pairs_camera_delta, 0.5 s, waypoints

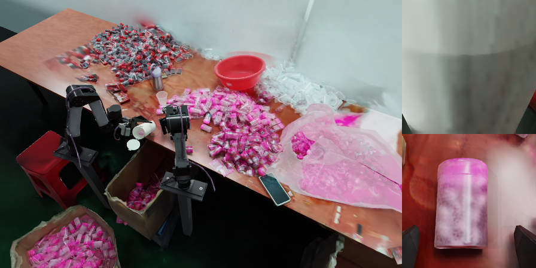R -201 -57 1506, -53 -37 76, 82 -44 36, 67. L -293 -33 1426, 96 27 -11, -23 93 27, 63. Camera 1155, 0 -63 -78

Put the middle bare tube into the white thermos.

R: position x=-3 y=+1 z=+0 rotation rx=+0.2 ry=+0.1 rz=+0.1 grip=-17 | L: position x=+0 y=+0 z=+0 grip=-41
